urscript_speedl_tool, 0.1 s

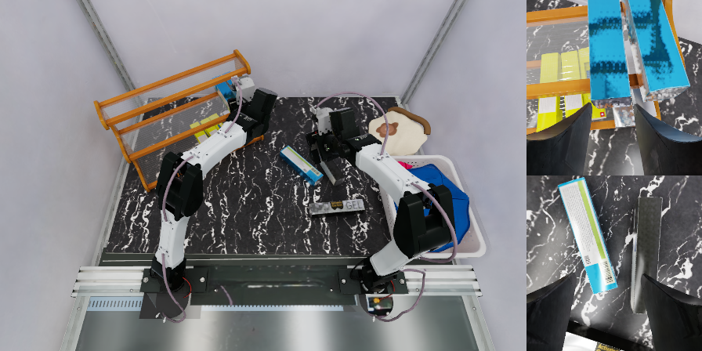R 174 799 554, -31 73 61, 90 1 45, 67. L -94 746 685, -40 37 84, 91 4 42, 44. Camera 941, -2 86 51, 100 2 0

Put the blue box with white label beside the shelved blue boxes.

speedl(in_tool([-0.076, -0.013, 0.089, 0.21, -0.20, -0.26]), a=5) # right
rq_move(49) # right
speedl(in_tool([-0.083, -0.076, -0.120, -0.95, -0.12, 0.39]), a=5) # left
rq_move(124) # left
